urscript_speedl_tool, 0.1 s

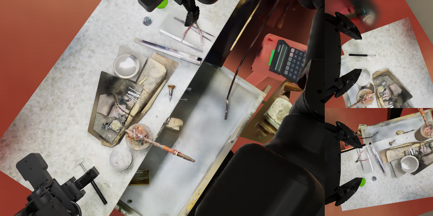R 40 695 451, -1 100 1, -70 -2 72, 105. L -256 762 -74, -11 99 13, 79 0 61, 105. Camera 875, 0 98 20, 100 0 0

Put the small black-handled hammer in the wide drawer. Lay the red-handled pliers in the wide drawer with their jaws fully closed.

speedl(in_tool([0.000, 0.000, 0.000, 0.00, 0.00, 0.00]), a=5) # right
rq_move(0) # right
speedl(in_tool([-0.021, 0.003, -0.003, -0.01, -0.14, 0.04]), a=5) # left
rq_move(0) # left
